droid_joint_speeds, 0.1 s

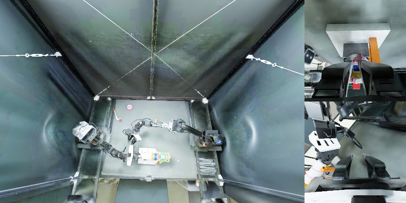R joints -12 53 -32 67 60 -71, -43 174 79, -73 48 -49, 68 61 -41, 32. L joints -32 5 45 91 21 67, -150 79 83, -2 -70 -71, 100 -4 2, 8. Camera -196 16 1252, 43 -2 -90, 1 -100 3

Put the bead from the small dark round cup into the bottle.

[0.00, 0.00, 0.00, 0.00, 0.00, 0.00, 0.49, 0.04, -0.02, -0.02, -0.06, -0.02, 0.11, 0.63]
